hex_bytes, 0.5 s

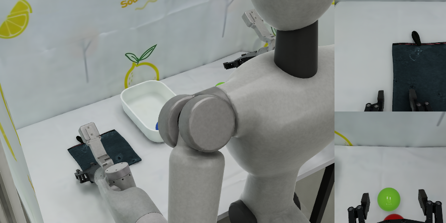R 220 877 1275, -48 57 67, 81 -2 59, 71. L -231 1028 947, -49 55 68, 81 0 58, 38. Camera 1050, 0 65 76, 100 0 0

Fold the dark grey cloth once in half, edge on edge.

8008008008008008000007E780380C8077F780AFFF
